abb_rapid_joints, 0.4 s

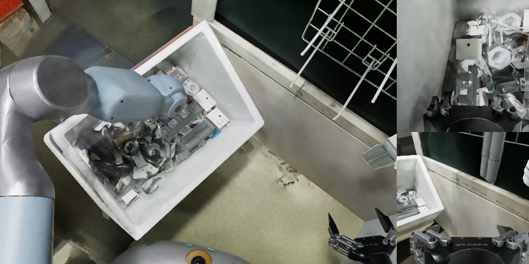R joints -110 77 71 136 18 -33 -39, 303 -316 576, 78 25 -57, 29 -96 -2, 104. L joints 146 77 -61 -75 -132 31 -35, 545 227 354, 24 32 -91, -50 -77 -40, 54. Camera 164 -2 1520, 26 5 -96, 18 -98 0
T_ROB_R: MoveAbsJ [-110.2,76.8,70.9,136.1,18.4,-33.1,-39.0], vmax, fine, tool0;
T_ROB_R: g_MoveTo 103.6;
T_ROB_L: MoveAbsJ [146.5,77.2,-60.9,-74.7,-132.4,31.0,-35.2], vmax, fine, tool0;
T_ROB_L: g_MoveTo 54.2;

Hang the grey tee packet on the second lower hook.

T_ROB_L: MoveAbsJ [148.3,77.5,-60.6,-72.3,-131.4,30.5,-34.0], vmax, fine, tool0;
T_ROB_L: g_MoveTo 52.9;
